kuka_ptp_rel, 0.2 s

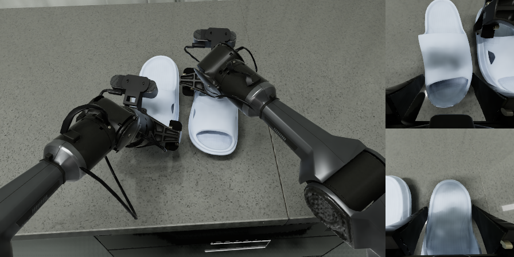R joints 33 124 -113 -22 62 51, 478 -53 35, 50 -6 -86, -12 -99 0, 91. L joints -32 97 -70 10 38 -27, 376 94 36, 49 -16 -85, -26 -96 3, 96. Camera 9 24 636, 52 -3 -85, -5 -100 0

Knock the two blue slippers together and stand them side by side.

R: PTP_REL {A1 -0.01, A2 0.21, A3 -0.34, A4 0.15, A5 0.13, A6 -0.18}
R: GRIP(75.0)
L: PTP_REL {A1 0.00, A2 -0.03, A3 0.01, A4 0.00, A5 -0.01, A6 -0.14}
L: GRIP(79.2)
